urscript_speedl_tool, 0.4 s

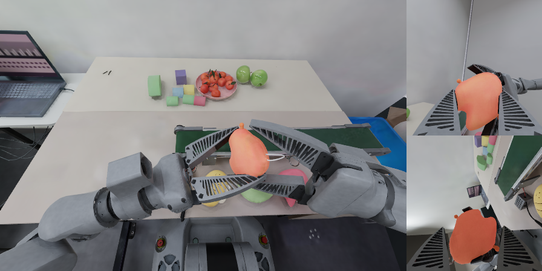R 85 246 121, -92 9 37, -4 94 -33, 118. L 82 245 125, 92 -26 29, 28 -10 -96, 91. Camera 488, 3 84 55, 100 -3 0

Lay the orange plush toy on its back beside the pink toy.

speedl(in_tool([0.000, -0.001, 0.003, 0.01, 0.00, 0.00]), a=5) # right
rq_move(2) # right
speedl(in_tool([0.000, 0.000, 0.000, 0.00, 0.00, 0.00]), a=5) # left
rq_move(144) # left
